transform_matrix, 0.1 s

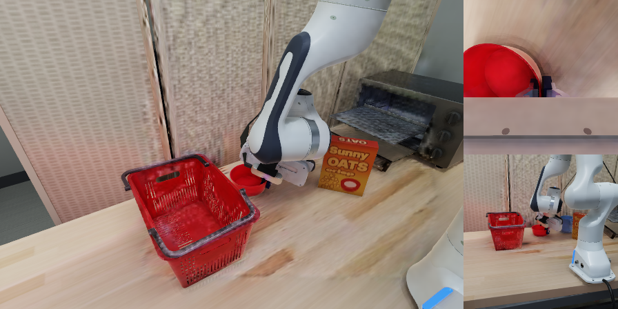R 451 77 31, 17 10 -98, -85 -49 -19, 4. Camera 6 478 502, 72 -45 -53, -54 -84 -2
matrix: 0.501 -0.849 0.168 0.451 -0.865 -0.492 0.095 0.077 0.002 -0.193 -0.981 0.031; gripper: 0.004

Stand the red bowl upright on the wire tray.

matrix: 0.501 -0.850 0.160 0.450 -0.865 -0.492 0.096 0.077 -0.003 -0.187 -0.982 0.040; gripper: 0.000
